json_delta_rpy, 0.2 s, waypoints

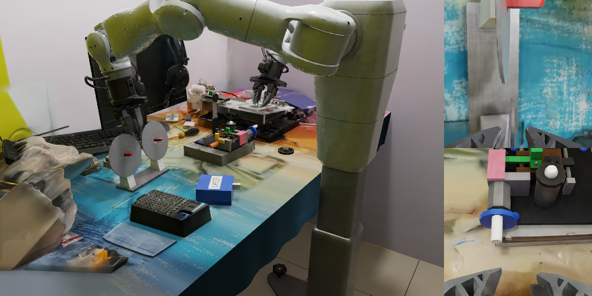R 379 -210 147, 4 60 -80, 100 -7 0, 25. L 496 288 150, -22 -6 -97, -97 -11 22, 14. Camera -335 999 522, 55 -75 -36, -81 -59 -1

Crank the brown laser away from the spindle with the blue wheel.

{"right": {"position": {"x": -10.8, "y": 32.0, "z": -10.1}, "rotation": {"roll": -16.8, "pitch": 1.0, "yaw": 1.9}, "grip": 0.34}, "left": {"position": {"x": 0.3, "y": -4.8, "z": 18.2}, "rotation": {"roll": -2.8, "pitch": -1.7, "yaw": 0.4}}}
